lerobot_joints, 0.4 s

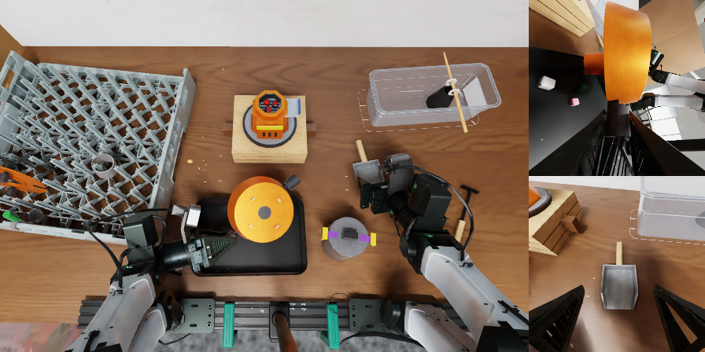R joints -2 70 17 14 -12 -9, 313 -236 69, 77 16 -62, 20 -98 0, 89. L joints 11 62 3 0 81 -4, 157 112 98, 28 -95 -15, -40 -25 88, 24. Camera 64 35 789, 33 1 -94, 1 -100 0
{"right_j1.pos": -1.8, "right_j2.pos": 70.3, "right_j3.pos": 17.1, "right_j4.pos": 14.0, "right_j5.pos": -11.6, "right_j6.pos": -9.2, "right_grip.pos": 99, "left_j1.pos": 10.8, "left_j2.pos": 62.1, "left_j3.pos": 3.3, "left_j4.pos": -0.4, "left_j5.pos": 80.9, "left_j6.pos": -4.0, "left_grip.pos": 27}

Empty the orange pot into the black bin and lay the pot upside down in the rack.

{"right_j1.pos": -1.8, "right_j2.pos": 70.3, "right_j3.pos": 17.1, "right_j4.pos": 14.0, "right_j5.pos": -11.6, "right_j6.pos": -9.2, "right_grip.pos": 100, "left_j1.pos": 10.8, "left_j2.pos": 63.0, "left_j3.pos": 4.8, "left_j4.pos": -2.5, "left_j5.pos": 81.2, "left_j6.pos": -0.3, "left_grip.pos": 0}
